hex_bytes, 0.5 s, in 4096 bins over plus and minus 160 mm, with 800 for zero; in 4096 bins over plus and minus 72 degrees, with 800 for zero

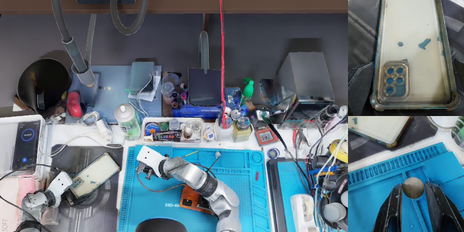R -120 993 317, -68 68 27, 40 3 92, 23. L -332 1027 262, 60 61 51, 65 -1 -76, 81. Camera 1043, -2 89 45, 100 2 0

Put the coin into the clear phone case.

AA857FC447827F6878FFF800800800800800800817
